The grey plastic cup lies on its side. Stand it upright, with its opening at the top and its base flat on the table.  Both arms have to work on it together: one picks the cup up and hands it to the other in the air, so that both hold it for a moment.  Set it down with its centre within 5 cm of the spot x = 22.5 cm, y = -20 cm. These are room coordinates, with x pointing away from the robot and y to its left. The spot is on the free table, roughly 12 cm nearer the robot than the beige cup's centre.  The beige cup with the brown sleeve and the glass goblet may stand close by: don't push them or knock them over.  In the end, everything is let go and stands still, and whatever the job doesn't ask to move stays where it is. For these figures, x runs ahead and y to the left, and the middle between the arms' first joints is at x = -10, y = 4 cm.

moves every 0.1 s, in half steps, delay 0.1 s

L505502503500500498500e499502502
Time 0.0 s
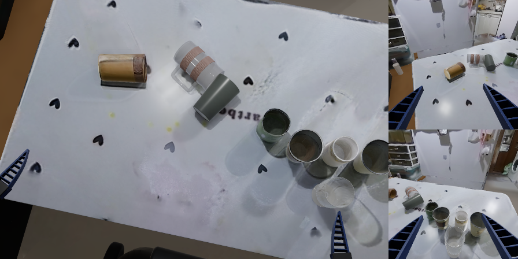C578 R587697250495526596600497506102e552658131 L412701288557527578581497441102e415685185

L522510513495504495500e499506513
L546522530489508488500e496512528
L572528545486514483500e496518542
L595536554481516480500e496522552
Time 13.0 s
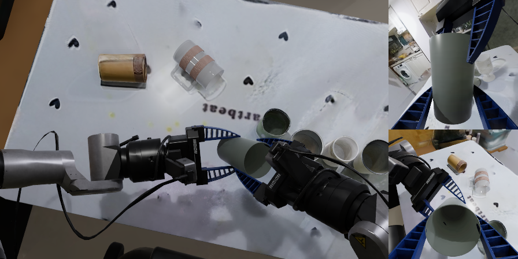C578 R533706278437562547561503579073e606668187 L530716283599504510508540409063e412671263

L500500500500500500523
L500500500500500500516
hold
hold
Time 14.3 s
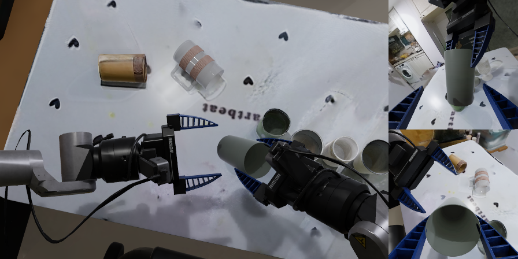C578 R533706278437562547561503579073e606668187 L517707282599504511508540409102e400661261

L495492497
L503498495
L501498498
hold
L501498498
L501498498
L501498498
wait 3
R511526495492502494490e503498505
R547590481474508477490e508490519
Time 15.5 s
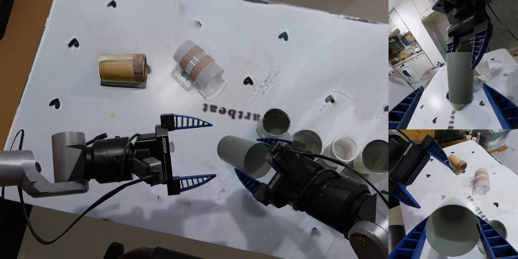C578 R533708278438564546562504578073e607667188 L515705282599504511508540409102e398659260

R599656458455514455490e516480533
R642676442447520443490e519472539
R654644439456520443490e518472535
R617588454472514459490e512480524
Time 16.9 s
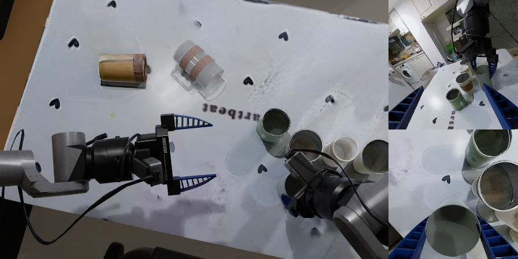C578 R565744265480595522576500565073e610662195 L515705281599504511508540409102e398659260

R500508500
R500506500
R500506500
R502508500e505494503
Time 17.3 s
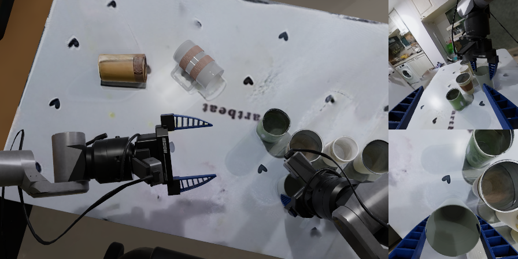C578 R565745265480595522576500565073e610663195 L515705281599504511508540409102e398659260

R501506498e505492503
R504504499
R502504501
R502504501
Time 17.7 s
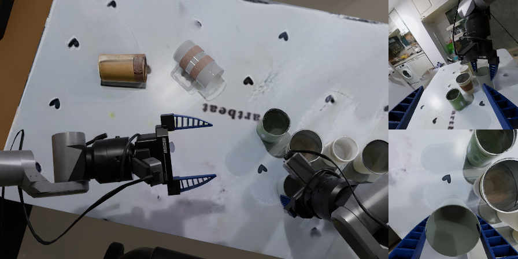C578 R565746265480595522576500565073e610662195 L515705281599504511508540409102e398659260

R500504500
R500504500
R500506500
R500506500
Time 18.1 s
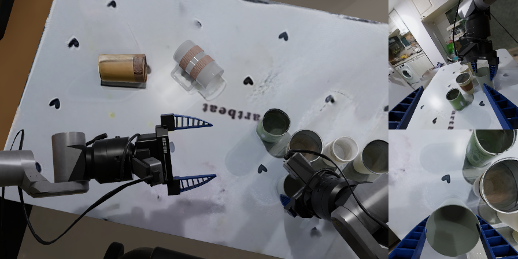C578 R565747265480595522576500565073e610663195 L515705281599504511508540409102e398659260

R500506500
R500506500
R500506500
R500500500
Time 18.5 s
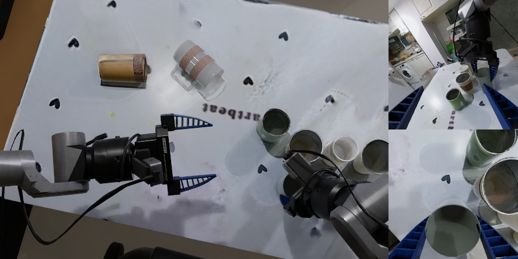C578 R565747265480595523576500565073e610663195 L515705281599504511508540409102e398659260

R500500500
hold
hold
hold
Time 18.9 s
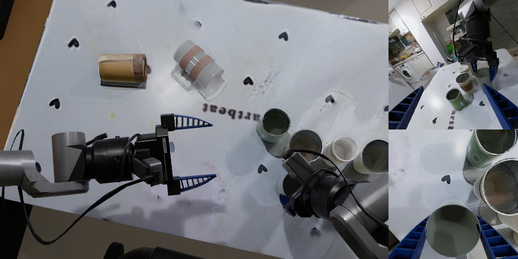C578 R565747266480595522576500565073e609663196 L515705281599504511508540409102e398659260

R500500500500500500514
R500500500500500500513
R500500500500500500509
hold
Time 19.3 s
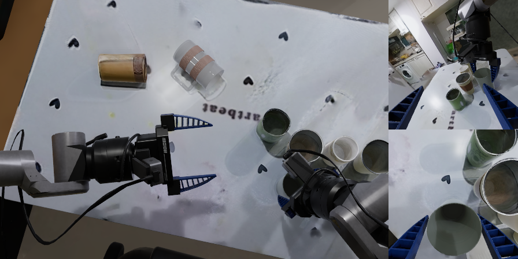C578 R565747266480595522576500565084e610663196 L515705281599504511508540409102e398659260

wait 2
R501480498
R503458497
R510430498
R512414497
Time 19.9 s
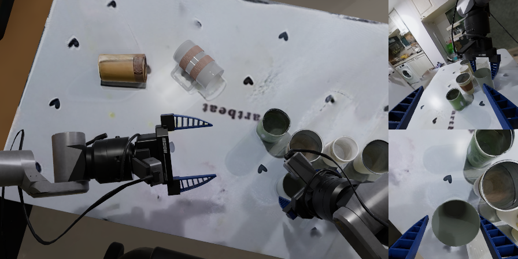C578 R565742264480596522576501565084e611660195 L515705281599504511508540409102e398659260

R510422500
R508436500
R506466501e515462503
R505488503e509474504
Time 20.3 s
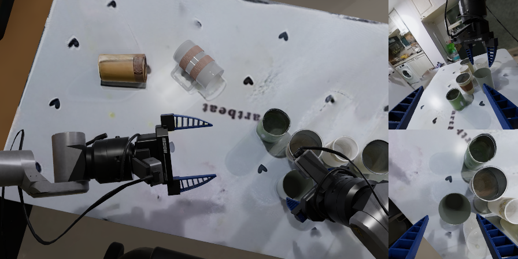C578 R566728264480595523576501565084e615652195 L515705281599504511508540409102e398659260

hold
hold
hold
hold
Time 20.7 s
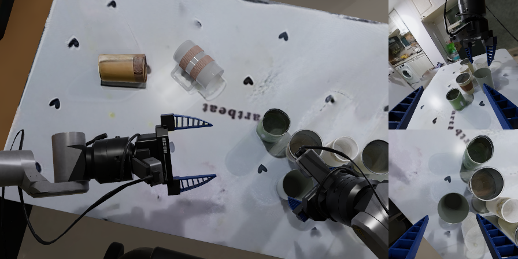C578 R567728264480595522576500565084e616650196 L515705281599504511508540409102e398659260

hold
hold
hold
hold
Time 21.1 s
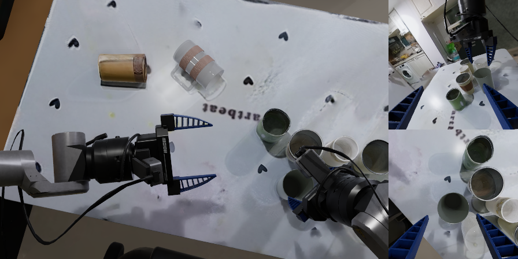C578 R567728264480595522576500565084e616650196 L515705281599504511508540409102e398659260

hold
hold
hold
hold
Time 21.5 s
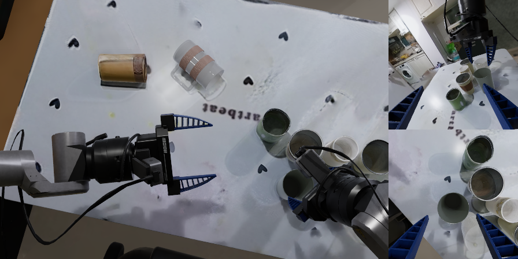C578 R567728264480595522576500565084e616650196 L515705281599504511508540409102e398659260

hold
hold
hold
hold
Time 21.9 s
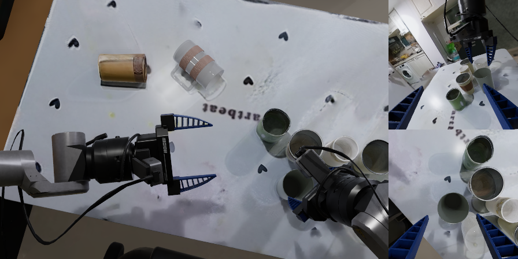C578 R567728264480595522576500565084e616650196 L515705281599504511508540409102e398659260

done
